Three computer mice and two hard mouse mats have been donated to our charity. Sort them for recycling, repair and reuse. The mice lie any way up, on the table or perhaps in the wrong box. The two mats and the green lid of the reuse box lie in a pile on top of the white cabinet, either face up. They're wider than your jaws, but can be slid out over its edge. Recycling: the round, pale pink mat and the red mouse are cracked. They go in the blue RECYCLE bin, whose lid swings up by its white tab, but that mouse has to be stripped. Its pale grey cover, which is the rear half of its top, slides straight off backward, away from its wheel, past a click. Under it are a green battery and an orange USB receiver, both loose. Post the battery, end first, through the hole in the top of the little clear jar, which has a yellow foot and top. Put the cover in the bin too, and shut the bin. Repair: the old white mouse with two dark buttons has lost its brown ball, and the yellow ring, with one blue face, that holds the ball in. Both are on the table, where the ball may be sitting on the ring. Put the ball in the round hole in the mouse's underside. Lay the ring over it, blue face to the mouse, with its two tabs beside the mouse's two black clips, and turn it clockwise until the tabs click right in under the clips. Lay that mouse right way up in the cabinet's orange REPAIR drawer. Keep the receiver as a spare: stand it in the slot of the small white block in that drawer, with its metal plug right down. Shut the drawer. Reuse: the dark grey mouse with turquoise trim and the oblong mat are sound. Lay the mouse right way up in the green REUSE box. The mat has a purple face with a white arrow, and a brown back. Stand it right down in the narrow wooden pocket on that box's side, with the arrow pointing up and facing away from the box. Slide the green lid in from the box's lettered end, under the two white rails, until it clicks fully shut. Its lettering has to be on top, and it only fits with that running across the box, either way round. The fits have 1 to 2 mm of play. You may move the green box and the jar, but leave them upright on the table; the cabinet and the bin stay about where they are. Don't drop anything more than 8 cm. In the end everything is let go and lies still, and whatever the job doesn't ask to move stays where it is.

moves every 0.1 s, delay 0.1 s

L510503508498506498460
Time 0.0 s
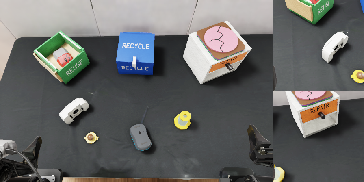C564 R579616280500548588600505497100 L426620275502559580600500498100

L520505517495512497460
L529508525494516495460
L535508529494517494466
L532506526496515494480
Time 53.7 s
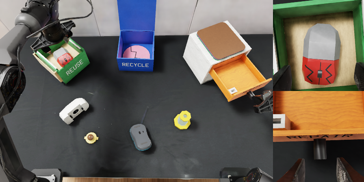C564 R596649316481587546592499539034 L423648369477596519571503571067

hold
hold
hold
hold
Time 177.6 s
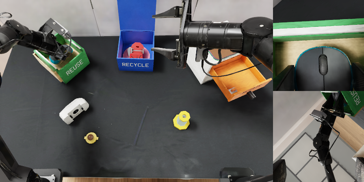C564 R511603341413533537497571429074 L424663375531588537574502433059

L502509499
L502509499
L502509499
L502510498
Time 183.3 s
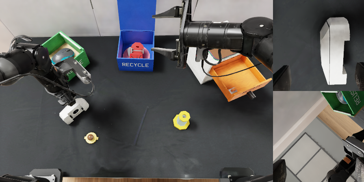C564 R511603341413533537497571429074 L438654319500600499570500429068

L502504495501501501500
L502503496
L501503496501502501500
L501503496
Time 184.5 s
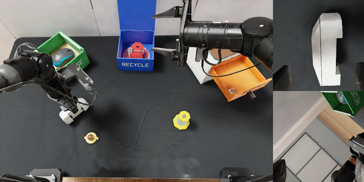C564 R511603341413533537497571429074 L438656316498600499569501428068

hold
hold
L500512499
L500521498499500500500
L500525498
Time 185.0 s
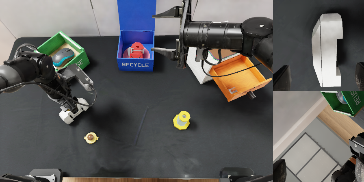C564 R511603341413533537497571429074 L438657316498600500569501428068

L500524498
L500521498
L500518499
L501515499
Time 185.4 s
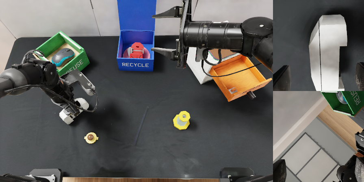C564 R511603341413533537497571429074 L438664315498600500569501428068

L501514499
L500513498
L500513498
L500513498
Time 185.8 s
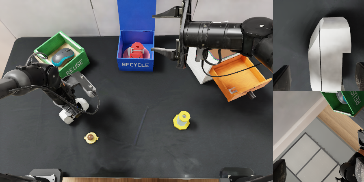C564 R511603341413533537497571429074 L438668315498600500569501427068

L500511499
L500508498
L500505498
L500504498
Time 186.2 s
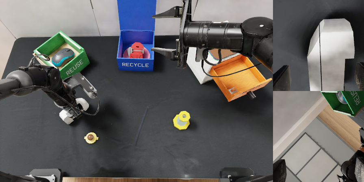C564 R511603341413533537497571429074 L439669316498600501569501427068

L500504498
L500504498
L500503498
L500502499
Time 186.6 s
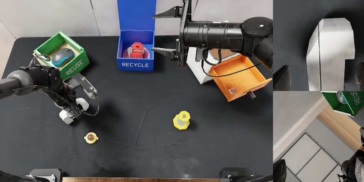C564 R511603341413533537497571429074 L438670315498600500569501427068

hold
hold
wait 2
L500500500500500500492
L500500500500500500492
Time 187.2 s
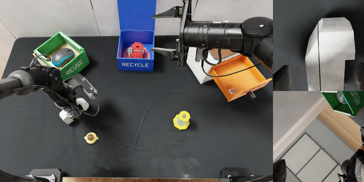C564 R511603341413533537497571429074 L438670315498600499569501427066

L500500500500500500485
L500500500500500500485
L500500500500500500485
L500500500500500500485
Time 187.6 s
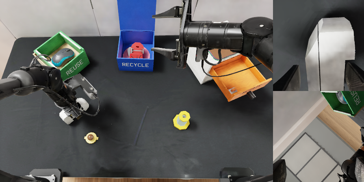C564 R511603341413533537497571429074 L438670315498600499569501427046

L500500500500500500485
L500500500500500500485
L500500500500500500485
L500500500500500500485
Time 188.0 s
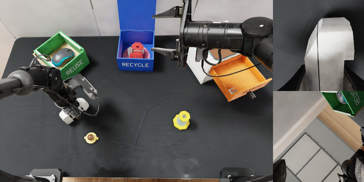C564 R511603341413533537497571429074 L438670315498600499569501427031

L500500500500500500492
L500500500500500500492
L500500500500500500492
hold
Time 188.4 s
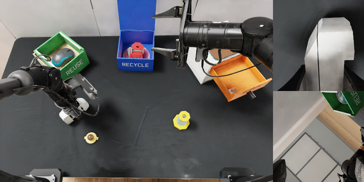C564 R511603341413533537497571429074 L438670315498600499569501427031

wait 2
L500485500
L500470500
L506467504500495495490
L511470508500490490490
L516478510500485486490
L518483511499483483490
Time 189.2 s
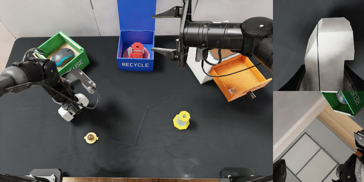C564 R511603341413533537497571429074 L440663316503600498573496431031

L519486513499482482490
L520488514499482481490
L520490514498482481490
L520492514497483481490
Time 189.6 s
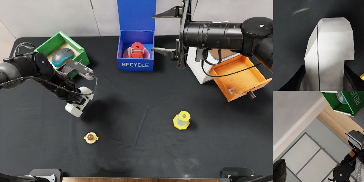C564 R511603341413533537497571429074 L446660320522598499583481447031

L520493514496483481490
L520494514496483481490
L520495515496483481490
L519495515495483481490
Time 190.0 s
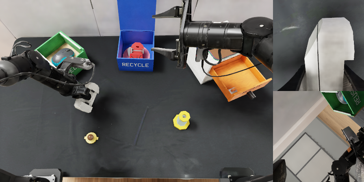C564 R511603341413533537497571429074 L452660323540592501586463465031

L519496515495483481490
L518496515495483481490
L519497515494483481490
L518498514494483480490
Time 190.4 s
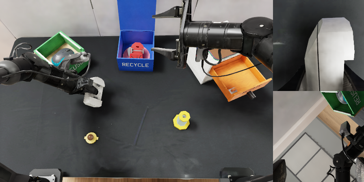C564 R511603341413533537497571429074 L458661328558581506581443486031

L518500513493483480490
L517501513493483481490
L517503513494484482490
L516505513494485483490
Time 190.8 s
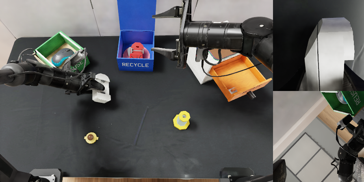C564 R511603341413533537497571429074 L463664332569572512572431504031

L510501509497490487490
L506502506499494491490
L504503503500498494490
L503504502500499496490
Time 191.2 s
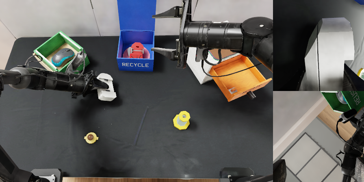C564 R511603341413533537497571429074 L465668334574566516564424514031

L503503502501499496490
L502501502501499496490
L502501502501499497490
L502501502501499497490
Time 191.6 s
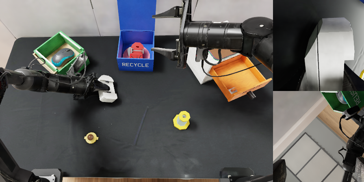C564 R511603341413533537497571429074 L466671334574565516563424515031

L501502502501499497490
L501501502501499497490
hold
hold
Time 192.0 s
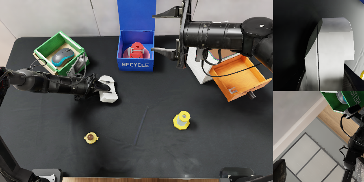C564 R511603341413533537497571429074 L466672334575563517562423514031

hold
hold
hold
hold
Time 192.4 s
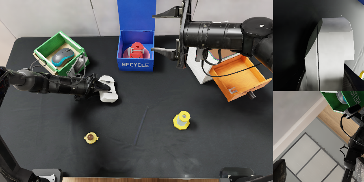C564 R511603341413533537497571429074 L466672334576563517561422515031

hold
hold
hold
L500500501500500500515
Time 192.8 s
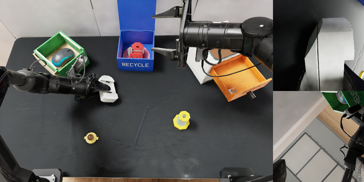C564 R511603341413533537497571429074 L466672334576562518561422515031

L500500501500500500515
L500499500500500500509
L500497501
L500497501
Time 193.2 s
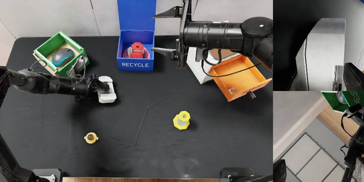C564 R511603341413533537497571429074 L466673334576563517561422516044

L500497501
L500497501
L500497501
L494496496
L489496492
L485495487
L485495484
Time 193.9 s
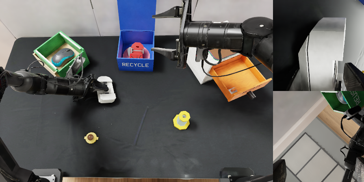C564 R511603341413533537497571429074 L464672333576563518561422517044

L488486483
L492477483
L494466482
L494461480
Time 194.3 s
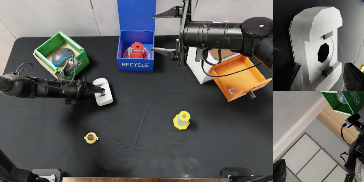C564 R511603341413533537497571429074 L459666329575563519561422515044

L496473484
L499487489
L501497493
L501500495
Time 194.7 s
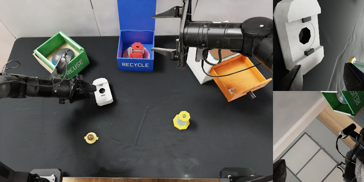C564 R511603341413533537497571429074 L458659325576563519561422515044

L501499497
hold
hold
hold
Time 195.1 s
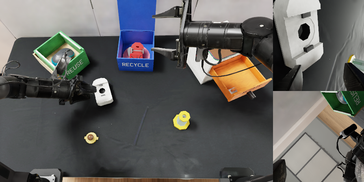C564 R511603341413533537497571429074 L458659325576562518560422515044

hold
L500500493496502505492
L501501485492504510492
L501501478488505516489
L500502476488505520493
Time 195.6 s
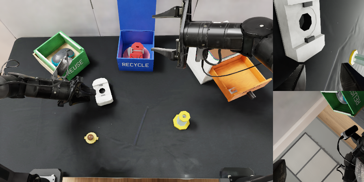C564 R511603341413533537497571429074 L458658321573567511565426518035

L498502477489503523500
L497503477491502524500
L496502477493501525500
L496502478495500525500
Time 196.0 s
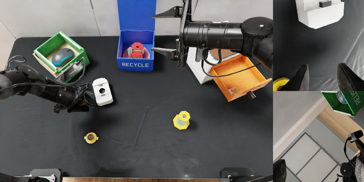C564 R511603341413533537497571429074 L459658310556583496581447523030

L496502478497499525500
L496503478499498525500
L496506477502497525500
L496507477504497523500
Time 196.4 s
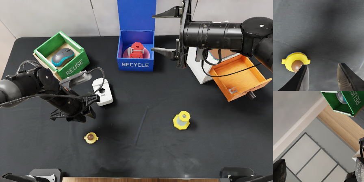C564 R511603341413533537497571429074 L458658300530595489593473524030

L497506486505498517500
L498508492506498511500
L500510496506499508500
L502511497506499506500
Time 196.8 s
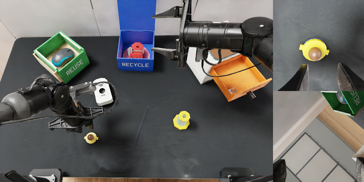C564 R511603341413533537497571429074 L456660293510599491596493525030

L503509498505500505500
L503508499505500504500
L503508500504500503500
L503508500504500503500
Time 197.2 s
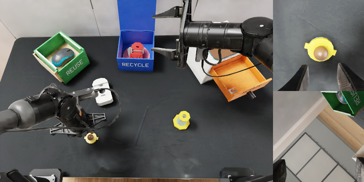C564 R511603341413533537497571429074 L456663290503600494597499526030

L503508499504501503500
L503508499503501502500
L504506501
L504504503
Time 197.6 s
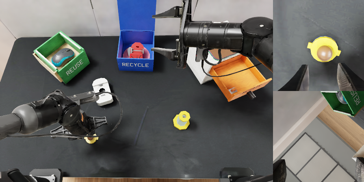C564 R511603341413533537497571429074 L455665289499600496597502526030

L504504503
L504504503
L504504503
L504503503
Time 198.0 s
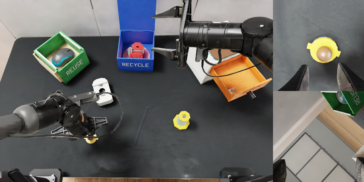C564 R511603341413533537497571429074 L456665289499600497597501526030

L502501502
hold
hold
hold
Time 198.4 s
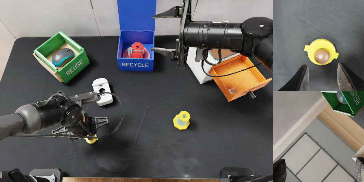C564 R511603341413533537497571429074 L456666290500600497597501525030

L501508500
L501514500
L500517500
L500515499
L500513500
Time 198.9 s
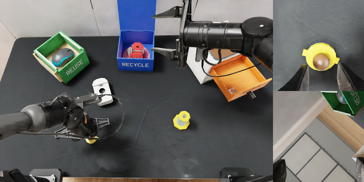C564 R511603341413533537497571429074 L456670290500600498597501525030

L500511500
L499507499
L499507499
L499508499
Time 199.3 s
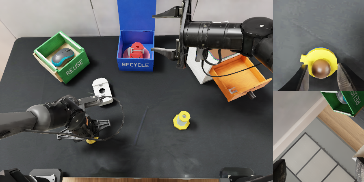C564 R511603341413533537497571429074 L457673290500600498597501525030

L499509499
L499507499
L499504499
hold
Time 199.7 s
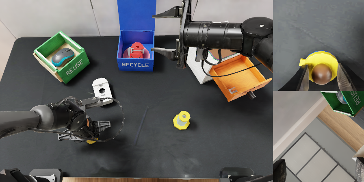C564 R511603341413533537497571429074 L457676290500600498597501525030

hold
hold
L499500499500499500495
L499500500500499500495
L500500500500499500494
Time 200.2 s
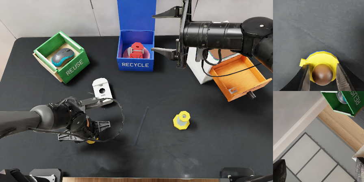C564 R511603341413533537497571429074 L456676290500600498597501525026

L500500501500500500494
L500500500500500500494
L500500500500500500494
L500500501500500500495
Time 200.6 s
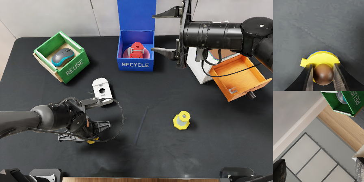C564 R511603341413533537497571429074 L456676290500600498597501526021

L500500500500500500495
L500500500500500500507
hold
hold
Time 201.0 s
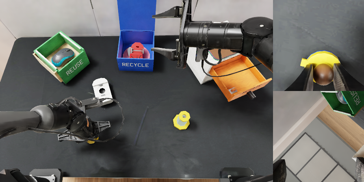C564 R511603341413533537497571429075 L456676290500600498597501526021

hold
L500496500
L500492500
L500486500
L501481501
L502471505
L502464509502500500500
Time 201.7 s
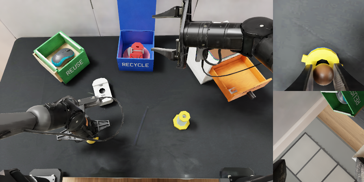C564 R511603341413533537497571429075 L456672290500600498597501526021

L504464520503501501500
L506469529504501501500
L506473535504501502500
L506478538504500502500
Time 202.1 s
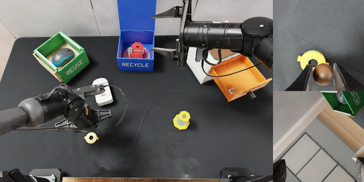C564 R511603341413533537497571429075 L459662297500600502597500525021

L505483539504500503500
L506485540504500503500
L506488541504500502500
L506491542504500502500
